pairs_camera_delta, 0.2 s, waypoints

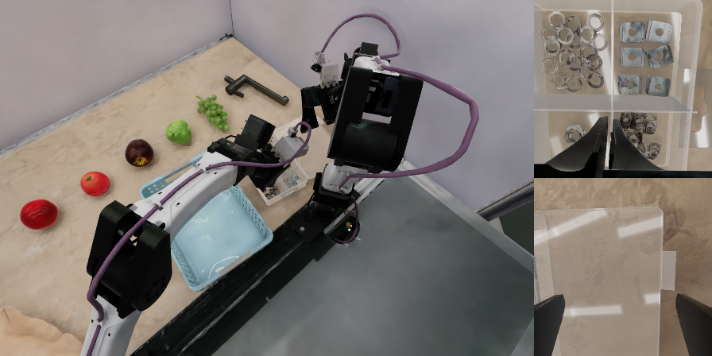R 140 -157 784, -46 6 88, 83 -30 46, 89. L 14 8 755, 50 13 86, 51 75 -41, 2. Camera 689, 0 -48 -88

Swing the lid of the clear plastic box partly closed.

R: position x=-1 y=+1 z=+1 rotation rx=-0.3 ry=-0.5 rz=+0.0 grip=-1 | L: position x=-2 y=+12 z=+9 rotation rx=-1.4 ry=-1.2 rz=+1.7 grip=-2
